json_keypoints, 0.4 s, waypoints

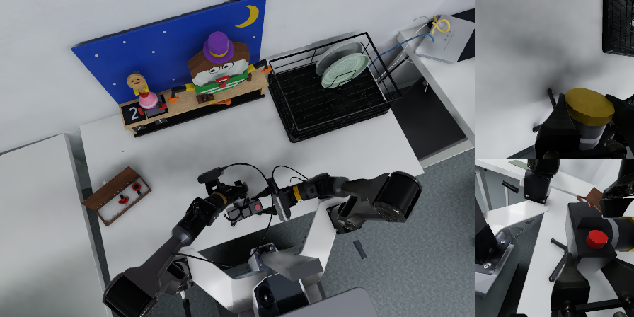R 122 -26 102, 10 87 -48, 95 7 31, 40. L 190 29 130, 28 -48 -83, -7 -87 48, 60. Camera 23 72 1080, 26 -8 -96, -32 -95 0
{"right": {"points": [111.0, -131.1, 159.4, 93.9, -28.4, 92.6, 150.9, -24.3, 111.2]}, "left": {"points": [156.6, 86.5, 229.7, 187.8, -6.0, 149.3, 193.0, 63.6, 110.8]}}

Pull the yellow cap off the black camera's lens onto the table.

{"right": {"points": [109.4, -131.1, 159.4, 110.1, -27.1, 98.8, 129.1, -25.5, 105.0]}, "left": {"points": [176.6, 88.2, 237.1, 211.4, 14.1, 147.3, 213.9, 47.9, 128.7]}}
